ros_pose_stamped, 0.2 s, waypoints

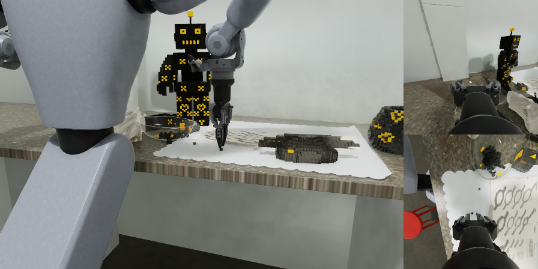R 268 -257 24, 0 0 -100, 99 -13 1, 25. L 416 330 221, 92 -26 -29, -27 -96 -1, 90. Camera -607 -448 270, 93 27 -24, 28 -96 0
right_pose: {position: {x: 0.2679, y: -0.2567, z: 0.0241}, orientation: {x: 0.752, y: 0.659, z: 0.001, w: 0.003}}
right_gripper: {position: 0.0247}
left_pose: {position: {x: 0.4159, y: 0.3303, z: 0.2214}, orientation: {x: 0.794, y: -0.114, z: 0.592, w: 0.078}}
left_gripper: {position: 0.0898}

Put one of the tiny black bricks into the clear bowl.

right_pose: {position: {x: 0.2642, y: -0.2564, z: 0.0177}, orientation: {x: 0.767, y: 0.642, z: -0.003, w: 0.001}}
right_gripper: {position: 0.0236}
